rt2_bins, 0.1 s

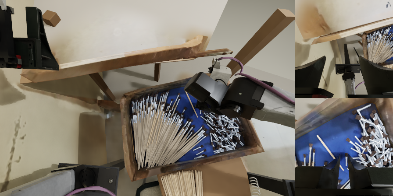R 301 -12 40, 52 -10 -85, -19 -98 0, 19. L 274 444 319, 48 -1 -88, -1 -100 0, 87. Camera 111 176 577, 34 5 -94, 6 -100 -3

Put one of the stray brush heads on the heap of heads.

0 128 128 127 128 128 128 200 128 128 128 128 128 128 0
